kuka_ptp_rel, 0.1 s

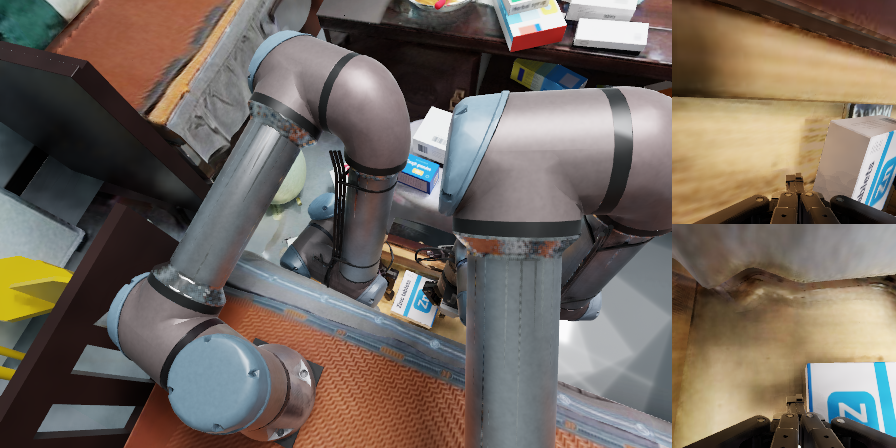R joints 107 -28 124 -170 -78 18, 291 37 166, -31 11 -95, 4 99 10, 0. L joints 78 -14 129 -195 -124 167, 291 173 143, -28 -51 -81, 15 -86 49, 1. Camera 66 -2 1217, 30 32 -90, 38 -91 -19

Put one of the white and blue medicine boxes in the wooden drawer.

R: PTP_REL {A1 -1.06, A2 -1.23, A3 0.88, A4 0.54, A5 -0.30, A6 -1.05}
R: GRIP(0.4)
L: PTP_REL {A1 -2.23, A2 -0.17, A3 -0.11, A4 -0.32, A5 0.48, A6 -2.47}
L: GRIP(0.2)
